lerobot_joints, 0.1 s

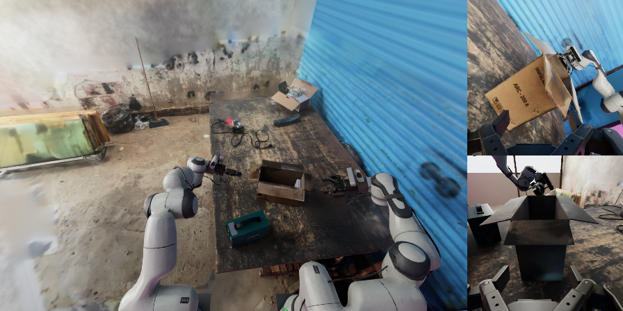R joints 95 -82 -106 -76 -9 96 -103, 594 -521 188, 23 90 -36, 97 -24 2, 88. L joints 3 56 -8 -72 -70 94 70, 687 -18 186, -17 -97 -19, -55 -7 83, 87. Camera -72 8 1149, 70 2 -72, 1 -100 -2
{"right_j1.pos": 94.5, "right_j2.pos": -82.1, "right_j3.pos": -106.1, "right_j4.pos": -75.5, "right_j5.pos": -9.2, "right_j6.pos": 96.0, "right_j7.pos": -102.9, "right_grip.pos": 100, "left_j1.pos": 3.2, "left_j2.pos": 55.8, "left_j3.pos": -7.8, "left_j4.pos": -72.4, "left_j5.pos": -70.2, "left_j6.pos": 93.7, "left_j7.pos": 69.8, "left_grip.pos": 100}

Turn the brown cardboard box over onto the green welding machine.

{"right_j1.pos": 98.5, "right_j2.pos": -85.1, "right_j3.pos": -109.3, "right_j4.pos": -69.6, "right_j5.pos": -6.3, "right_j6.pos": 93.0, "right_j7.pos": -109.2, "right_grip.pos": 100, "left_j1.pos": 4.4, "left_j2.pos": 65.2, "left_j3.pos": -10.3, "left_j4.pos": -64.4, "left_j5.pos": -72.6, "left_j6.pos": 90.6, "left_j7.pos": 71.0, "left_grip.pos": 100}
